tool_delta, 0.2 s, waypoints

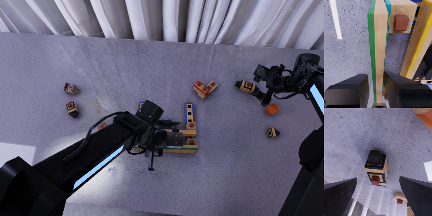R 372 655 396, -34 83 45, -53 22 -82, 66. L -17 646 148, 34 94 -1, 3 0 100, 16. Camera 709, -2 91 42, 100 2 0

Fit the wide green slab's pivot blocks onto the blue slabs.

R500500500500500500499 L506497503501503499523
